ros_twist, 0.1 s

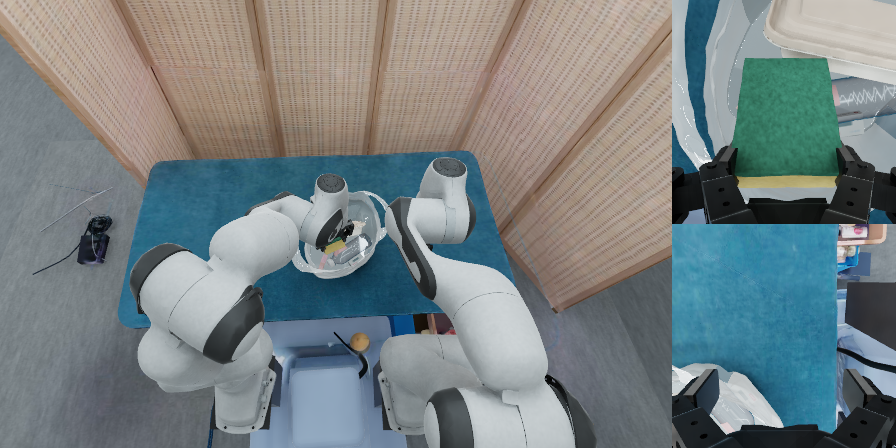R 322 -253 286, -5 0 -100, -100 0 5, 85. L 377 -14 165, -1 -2 -100, 44 -90 2, 57. Camera -134 -8 1198, 49 -1 -87, 0 -100 2

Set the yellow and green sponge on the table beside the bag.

right_twist: {linear: {x: 0.000, y: 0.000, z: 0.000}, angular: {x: 0.00, y: 0.00, z: 0.00}}
right_gripper: {position: 0.085}
left_twist: {linear: {x: 0.094, y: 0.166, z: 0.055}, angular: {x: -0.16, y: -0.54, z: -0.91}}
left_gripper: {position: 0.017}
